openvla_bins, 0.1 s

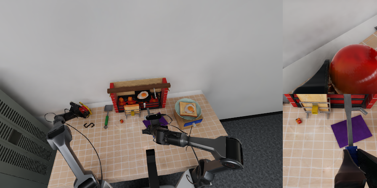R 68 199 812, -11 5 99, 98 -15 11, 18. L -455 129 1097, 40 -18 90, 88 35 -32, 84. Camera 939, -3 -65 -76

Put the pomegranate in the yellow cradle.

128 128 128 128 128 128 0 128 128 128 128 128 128 233
